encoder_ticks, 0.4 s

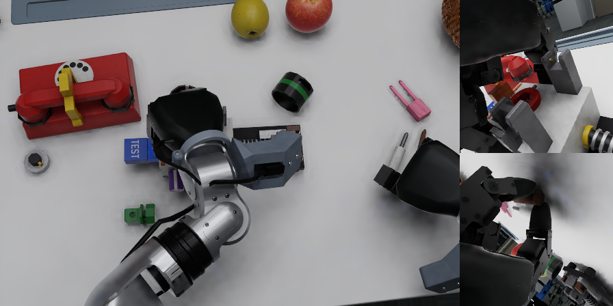R joints -33 -64 82 27 -50 -5 -51, 259 -243 12, 37 -16 -92, 41 91 1, 15, tips 5 73 125, 4 95 121, -41 42 60. L joints -35 5 -51 22 79 66 -28, 331 54 52, 1 18 -98, -100 1 -1, 66, tips 0 -47 120, -4 -127 127, -40 -49 61. Camera 54 30 776, 34 -3 -94, -8 -100 0
1675,1318,2977,2350,1477,1991,1467,15,5,73,125,4,95,121,-41,42,60,1650,2106,1469,2303,2946,2797,1729,66,0,-47,120,-4,-127,127,-40,-49,61

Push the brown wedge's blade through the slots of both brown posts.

1675,1318,2977,2350,1477,1991,1467,0,5,73,125,4,95,121,-41,42,60,1666,2088,1426,2290,3019,2889,1652,50,0,-47,120,-4,-127,127,-40,-49,61
